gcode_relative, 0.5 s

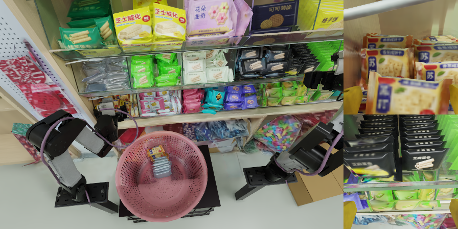R 272 -571 302, 84 -1 -55, -1 -100 -1, 94. L 367 275 120, 99 9 -6, 9 -100 -2, 87. Camera -193 26 846, 54 -3 -84, -9 -100 -2

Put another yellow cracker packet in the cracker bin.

T2 G91 G1 X-59.7 Y-5.7 Z-5.0 A1.0 B10.1 C-2.5 S86.9
